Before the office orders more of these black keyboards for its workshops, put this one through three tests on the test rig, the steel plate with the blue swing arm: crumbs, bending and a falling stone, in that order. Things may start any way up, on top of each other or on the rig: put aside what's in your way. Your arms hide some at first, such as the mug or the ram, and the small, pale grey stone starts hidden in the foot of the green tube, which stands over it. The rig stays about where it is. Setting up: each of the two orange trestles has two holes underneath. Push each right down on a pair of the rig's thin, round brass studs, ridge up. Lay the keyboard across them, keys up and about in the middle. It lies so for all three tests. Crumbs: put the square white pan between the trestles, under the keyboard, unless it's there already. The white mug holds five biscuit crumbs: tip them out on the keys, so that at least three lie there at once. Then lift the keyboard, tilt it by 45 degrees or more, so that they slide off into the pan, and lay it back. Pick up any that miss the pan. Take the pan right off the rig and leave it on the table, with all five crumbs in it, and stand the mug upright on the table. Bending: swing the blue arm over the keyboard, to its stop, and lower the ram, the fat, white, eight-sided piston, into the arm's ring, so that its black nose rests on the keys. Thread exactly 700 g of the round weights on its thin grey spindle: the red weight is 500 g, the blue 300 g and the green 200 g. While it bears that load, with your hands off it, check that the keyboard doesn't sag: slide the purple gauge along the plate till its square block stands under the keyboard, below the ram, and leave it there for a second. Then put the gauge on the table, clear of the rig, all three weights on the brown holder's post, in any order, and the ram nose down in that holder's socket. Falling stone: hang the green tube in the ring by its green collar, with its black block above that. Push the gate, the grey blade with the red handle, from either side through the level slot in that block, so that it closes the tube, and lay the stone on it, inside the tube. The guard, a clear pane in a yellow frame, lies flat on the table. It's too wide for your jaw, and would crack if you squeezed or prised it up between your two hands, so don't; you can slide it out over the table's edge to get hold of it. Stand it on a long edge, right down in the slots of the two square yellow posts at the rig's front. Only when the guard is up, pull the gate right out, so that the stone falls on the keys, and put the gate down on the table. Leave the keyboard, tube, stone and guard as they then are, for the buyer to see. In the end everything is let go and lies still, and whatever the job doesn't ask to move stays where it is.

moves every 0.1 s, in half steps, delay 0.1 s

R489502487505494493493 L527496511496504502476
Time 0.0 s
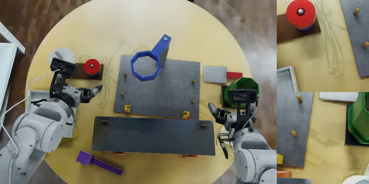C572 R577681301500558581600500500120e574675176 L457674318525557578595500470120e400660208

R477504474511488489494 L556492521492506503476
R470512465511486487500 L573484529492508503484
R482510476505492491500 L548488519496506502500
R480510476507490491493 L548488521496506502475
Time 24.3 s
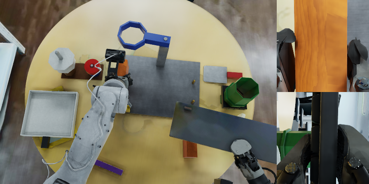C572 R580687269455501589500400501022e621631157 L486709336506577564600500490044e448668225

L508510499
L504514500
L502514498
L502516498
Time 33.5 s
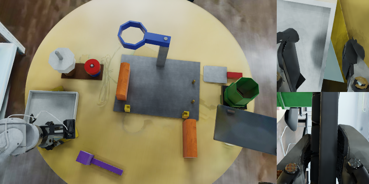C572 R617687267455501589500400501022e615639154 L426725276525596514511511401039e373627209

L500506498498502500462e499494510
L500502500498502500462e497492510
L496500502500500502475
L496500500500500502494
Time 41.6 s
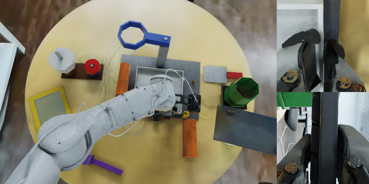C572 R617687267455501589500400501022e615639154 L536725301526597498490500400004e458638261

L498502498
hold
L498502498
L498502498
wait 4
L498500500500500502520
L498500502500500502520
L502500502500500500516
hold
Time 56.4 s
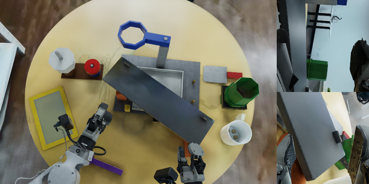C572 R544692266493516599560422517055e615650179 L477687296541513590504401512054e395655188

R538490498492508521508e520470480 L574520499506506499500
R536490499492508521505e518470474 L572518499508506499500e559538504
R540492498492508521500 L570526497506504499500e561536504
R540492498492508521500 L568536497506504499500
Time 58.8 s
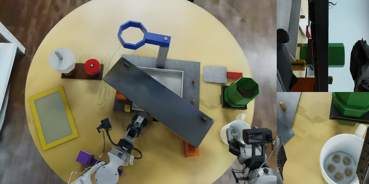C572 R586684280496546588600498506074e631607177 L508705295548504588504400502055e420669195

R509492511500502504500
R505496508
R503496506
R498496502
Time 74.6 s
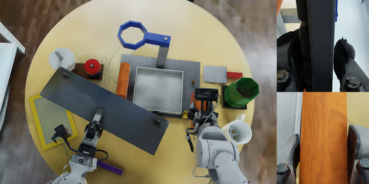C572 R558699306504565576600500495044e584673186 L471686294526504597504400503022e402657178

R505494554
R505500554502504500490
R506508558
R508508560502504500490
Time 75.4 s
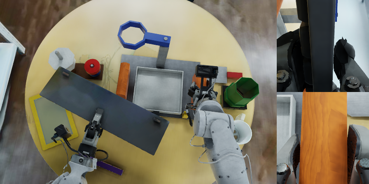C572 R561702326507564576600500491044e578672203 L471686294526504597504400503022e402657178

R500512516
R499508514
R501506514
R499504512
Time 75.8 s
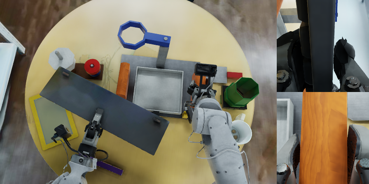C572 R562705328508564576599499490044e577672205 L471686294526504597504400503022e402657178

R499504512
R499504514
R499502510
R499498506
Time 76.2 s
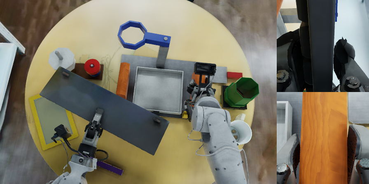C572 R562707330508564576599499490044e576672206 L471686294526504597504400503022e402657178

R498494504
R498494504
R498494504
R498496502
hold
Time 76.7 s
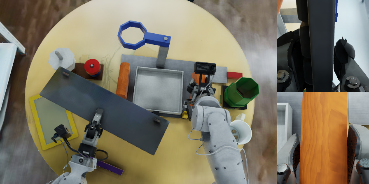C572 R562707330508564576599499490044e576672206 L471686294526504597504400503022e402657178

hold
R494500499
R490504497500498500490
R490506497
R496510496
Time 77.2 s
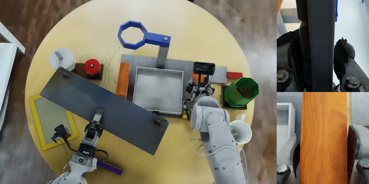C572 R561707330508564577600500490044e576672206 L471686294526504597504400503022e402657178

R500516498
R502518498
R500518496
R500518498
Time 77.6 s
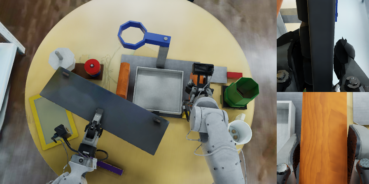C572 R560709330508564577600499490044e576672206 L471686294526504597504400503022e402657178

R500518496
R498520496
R498522496
R496520496
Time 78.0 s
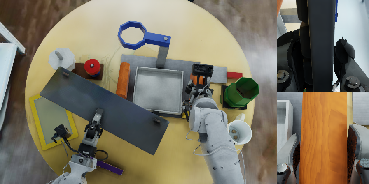C572 R561711330508563577600499490044e575672206 L471686294526504597504400503022e402657178

R498518496
R498520498
R498518498
R498518498
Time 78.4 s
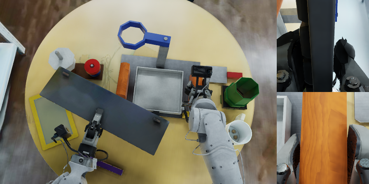C572 R561714330508564577600499490044e575672206 L471686294526504597504400503022e402657178

R498518498
R496516498
R498510496
R498506496
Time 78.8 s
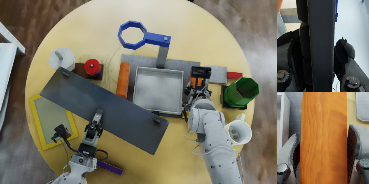C572 R561716331508564577600499490044e574673206 L471686294526504597504400503022e402657178

R496506496
R496506498
R498506498
R500500500
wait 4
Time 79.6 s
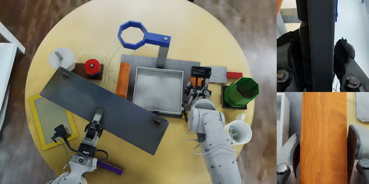C572 R561716331508564577600499490044e574673206 L471686294526504597504400503022e402657178

R500502500500500500525
R500502500500500500525
R500500500500500500522
R502502498500500498505
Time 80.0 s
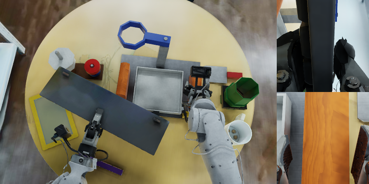C572 R561716331507564577600500491065e574673206 L471686294526504597504400503022e402657178

hold
hold
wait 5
R499472492
R498442482
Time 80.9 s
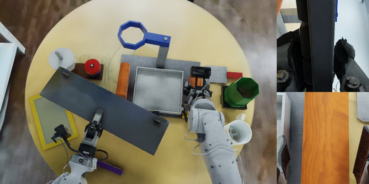C572 R561715330508564576600499490067e575673205 L471686294526504597504400503022e402657178

R497440486
R505440473506498501500 L518480498504498516490
R516436456508496501500 L534462495509498531490
R531446445512492503513 L540452494511500527490
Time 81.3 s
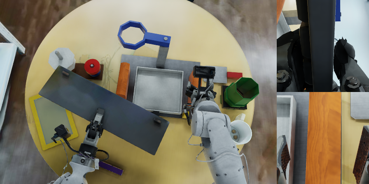C572 R561704325507562578600499492067e578673201 L472684293525504597513401501022e403657178

R537464442514490503513 L534458497508500523490
R541482442512492501508 L528464497506500522490
R539484442514492501511 L528464497506500522490
R542488440514490503510 L528466495508500523490
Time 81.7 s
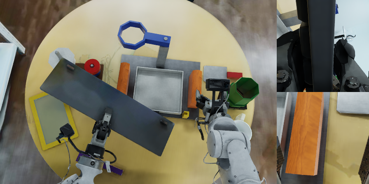C572 R568696313500553585600501499083e588671184 L479676292524504597533406496022e405659179

R544492439512490503507 L526466496508500523490
R546490439514492501511 L524468496508500523490
R544488437514492501510 L524468496510500523490
R542492438512492501507 L522472496508500521490
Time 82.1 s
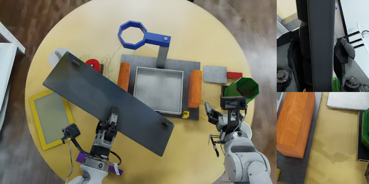C572 R576693302492543590600503507098e594666168 L484670291524502597550414490022e406660182

R544492439514490501511 L520474496508500521490
R544492437514490501510 L520472494510502523490
R546494439512492501506 L520474494510502523490
R544500439512492501509 L518478494510500523490e505506510
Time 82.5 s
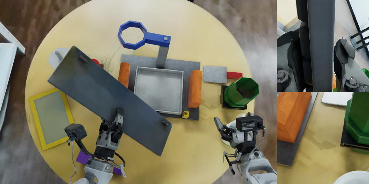C572 R583691292486534593599502514108e598658155 L487666290524501597562423485022e406661184

R546506437514490501509 L518478494512500523490e505506512
R546514437512492501506 L516480494510500521490
R545530443510494501500 L514480495510502523490
R541544448510494501500 L514478495512502525490
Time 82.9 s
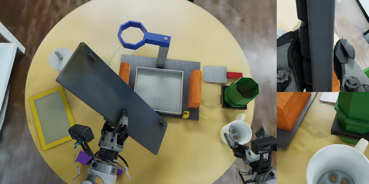C572 R591691280479523595598502522116e599651145 L490662289525498597574436480022e406662187

R540550452508494501500 L512480495512500523490
R536554458508494501500 L511482493510500521490
R532558461508494501500 L511482493510502523490e500502504
R529560463506496501500 L512480495512502523490e504502500
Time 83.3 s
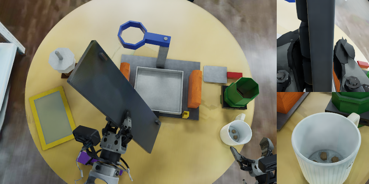C572 R598701270473515595596501528116e599650144 L494659287528495596584453473022e405662192

R518534480 L508482495513500527490
R508512495 L511482493515500531490
L515480493519502532490e497502512
L515482493517502534490e502502504
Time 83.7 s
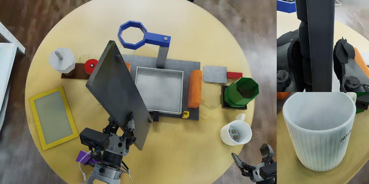C572 R600706267472514595596500528116e599651145 L495656286529492595591472470022e404662195

L510490495515500535490
L510486495515500533490
L510486497517500534490e504502498
L510488499517500534490e510504479
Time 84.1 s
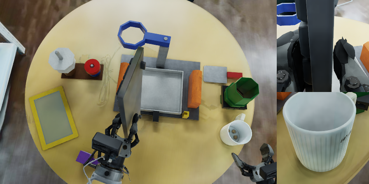C572 R600706267472514595596500528116e599651145 L499653285534489593594505466022e403662197

L504500502515498533490
L504500502515498533490
L506500501515500535490e508502483
L508502501515500535490e510504479
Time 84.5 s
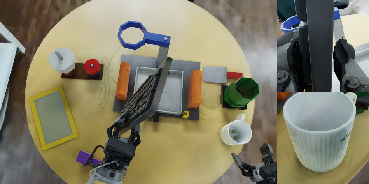C572 R600706267472514595596500528116e599651145 L500653285537488592590528468022e404663196

L501510506513496533490
L505510508515498533490
L507512513515498533490
L510516517515498535490
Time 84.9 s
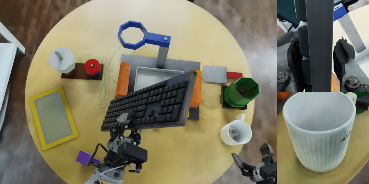C572 R600706267472514595596500528116e599651145 L502656286539489591580553472022e405663194

L512522523515498535490
L515522527515498533490
L520532536515496533490
L524538542513496535490
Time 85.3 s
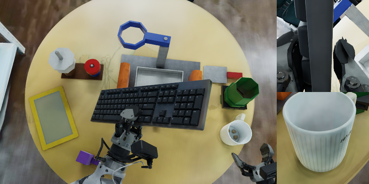C572 R600706267472514595596500528116e599651145 L505662291541490591561577481022e408665199

L526544546511496531490
L527542548511494527490
L522536542508496521490
L524536542508496519490
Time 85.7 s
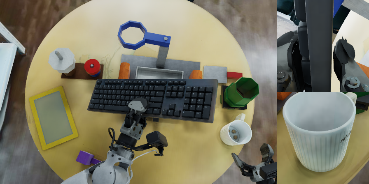C572 R600706267472514595596500528116e599651145 L509672300540494591544589487022e415668205

L526540546508496519490
L526540544508496517490
L526540544508496519490
L529542547508494521490
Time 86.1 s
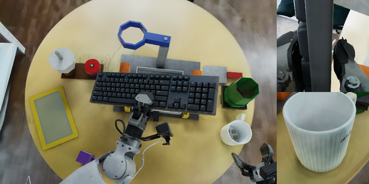C572 R600706267472514595596500528116e599651145 L514681308538495592530595492022e422670211

L526536542508496517490
L526536542508496519490
L526538542510494521490
L525530534509496515490e535492553
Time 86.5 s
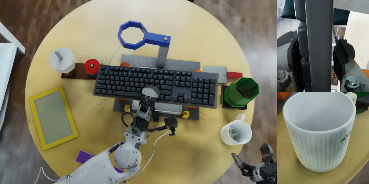C572 R600706267472514595596500528116e599651145 L518690317535496594515599498022e431670218

L523524528509496513490e531488553
L521518526511496515490
L520516522511496513490
L518514516509498509490
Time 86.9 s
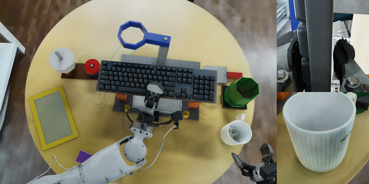C572 R600706267472514595596500528116e599651145 L522695322532495595505600504022e437669226

L511506513505498506490e516486537
L507504509e508486539
L509500509506502501490
L507506509
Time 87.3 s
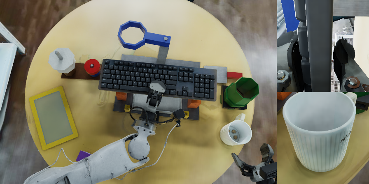C572 R600706267472514595596500528116e599651145 L523698324531494595501600506022e440667230

L507506507
L507504507
L507504507502500500490e512488523
L505500506e508490521
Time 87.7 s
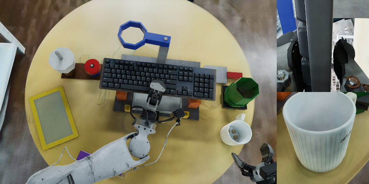C572 R600706267472514595596500528116e599651145 L523701326530495595501600506022e443666232

L508492503
L504494502
L504494500
L504492500
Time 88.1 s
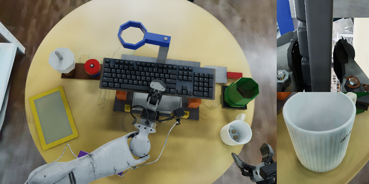C572 R600706267472514595596500528116e599651145 L523701326531494595500600506022e443665234

L504492500
L504494500
hold
hold
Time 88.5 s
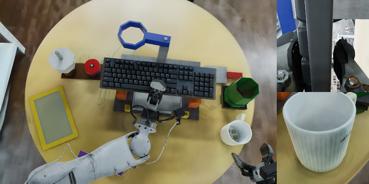C572 R600706267472514595596500528116e599651145 L523700326531493595501600507022e443665234

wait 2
L504502500
L508506497
L512508497
L512508497
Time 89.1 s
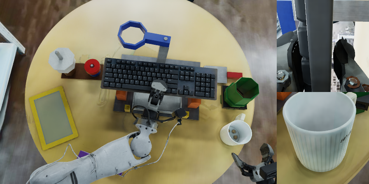C572 R600706267472514595596500528116e599651145 L525700326531493595501600507022e445665234

L506510499
L500514500e509494511
L498512500e507492513
L500510502
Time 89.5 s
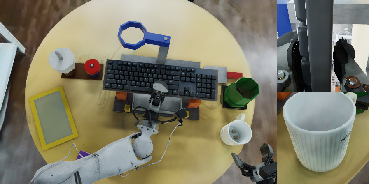C572 R600706267472514595596500528116e599651145 L526702325531493595501600507022e447665235

L500512502
L498514500
L498514500
L498518500
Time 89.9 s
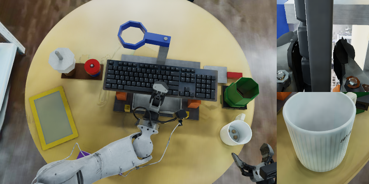C572 R600706267472514595596500528116e599651145 L526704326531492595501600508022e449664235

L498518500
L500500500500500500490
L500500500
hold
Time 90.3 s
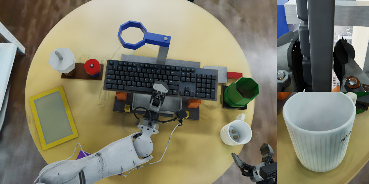C572 R600706267472514595596500528116e599651145 L526704326531491595502600509022e450664235

L498504500
L498504500500500500533
L498504500500500500533
L498504500498500500528
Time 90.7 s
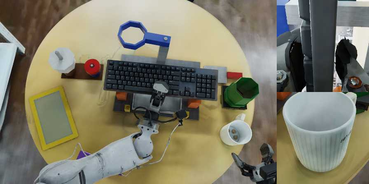C572 R600706267472514595596500528116e599651145 L527703326531490594502600509046e450664235

L498506498498500502509
L496506500
L494506501
L496504500
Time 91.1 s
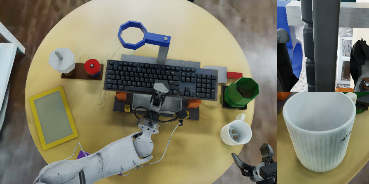C572 R600706267472514595596500528116e599651145 L527704326532491594502600509054e450664235

hold
hold
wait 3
R492514523 L489498471
R486526544500502500500 L479498444500504500500
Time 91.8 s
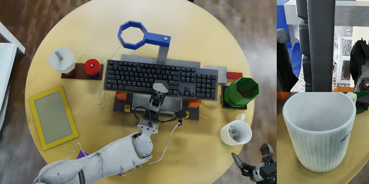C572 R600707269472514595596501528116e599652146 L525703325531491595501600509054e447664235

R488520539 L483500449
R488518537502504500500 L479498450498506498500
R488524543 L474494442498506496500
R487518535 L475500452e449498497
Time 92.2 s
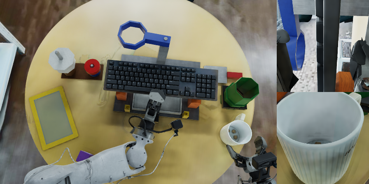C572 R597711276474514596596500526116e597657151 L522703315534492593502600508054e438666232

R491516533 L469496469485502491500e442492502
R489520533 L458488478472500485500
R488522537 L444486481468498481500
R490520537 L446484483470498479500
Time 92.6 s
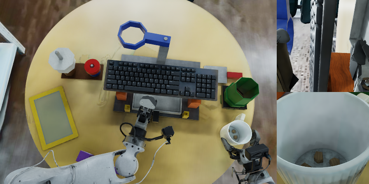C572 R595715283474513596597500526116e595662158 L512703308534505594511599491054e423665230

R494512523500502500460 L447484487470498481500
R499502510500502500460 L447486487468496483500
R500500502500500500460 L447484487470496481506
R500502500500500500460 L446482485470498481506
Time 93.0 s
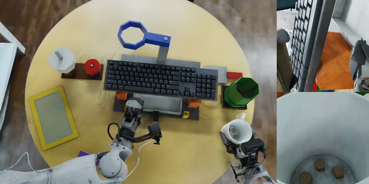C572 R594717286475513596597500526103e595664161 L501702305534522591524592469056e408660228

R500502500500500500460 L445484487468498483505
R500502500498500500460 L445484487470496483500
L447482489470496481500
L447486487470496481500
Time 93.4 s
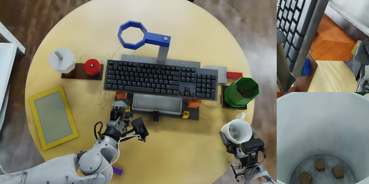C572 R594717286475513596597501526103e595664161 L490701301536540584536577448060e395652225

L445482489472496483500
L445486489470498483500
L445484489470498483505
L443482491470496485505
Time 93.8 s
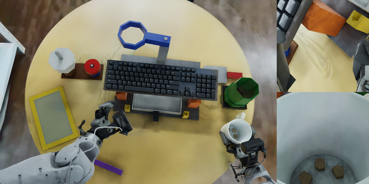C572 R594717286475513596597501526103e595664161 L481699298540552576545560435061e385643223

L445484489470496483500
L443484491472496483500
L441486492470496485500
L443486491470498485500
